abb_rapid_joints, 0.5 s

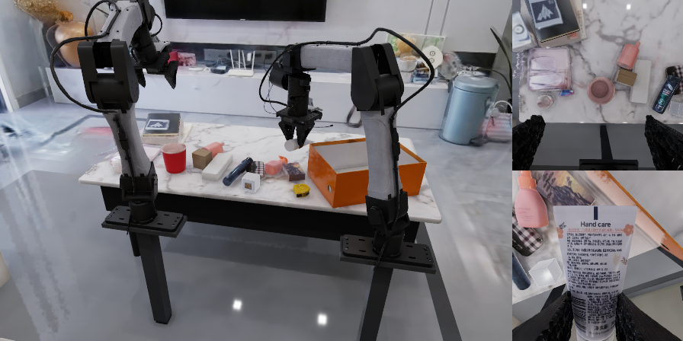R joints 45 107 101 -83 0 71, 244 -60 164, 0 1 -100, -44 -90 0, 35. L joints 12 78 99 -85 5 11, 273 357 305, 43 1 -90, 1 -100 -1, 94. Camera -706 -149 602, 85 18 -49, 21 -98 0
T_ROB_R: MoveAbsJ [45.4,107.1,100.7,-83.1,-0.1,71.0], vmax, fine, tool0;
T_ROB_R: g_MoveTo 34.9;
T_ROB_L: MoveAbsJ [12.4,78.0,98.6,-85.2,5.3,10.8], vmax, fine, tool0;
T_ROB_L: g_MoveTo 94.0;

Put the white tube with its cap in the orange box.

T_ROB_R: MoveAbsJ [34.5,98.8,94.9,-86.3,0.1,85.2], vmax, fine, tool0;
T_ROB_R: g_MoveTo 19.6;
